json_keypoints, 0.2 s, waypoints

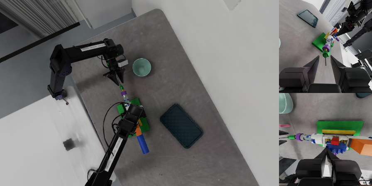R 336 -20 143, 0 21 -98, -12 -97 -21, 0. L 380 174 112, -10 -92 -39, -75 -18 63, 34. Camera 413 -17 936, 5 10 -99, 88 -47 0
{"right": {"points": [335.7, -44.6, 259.9, 337.4, -9.8, 144.6, 335.0, -29.2, 140.5]}, "left": {"points": [391.7, 283.9, 158.8, 359.4, 169.0, 129.2, 399.7, 178.9, 95.3]}}

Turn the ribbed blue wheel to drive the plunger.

{"right": {"points": [336.5, -51.0, 258.8, 341.0, -15.5, 143.9, 338.7, -34.8, 139.5]}, "left": {"points": [391.9, 304.5, 168.7, 358.5, 190.0, 138.5, 398.7, 200.0, 104.2]}}
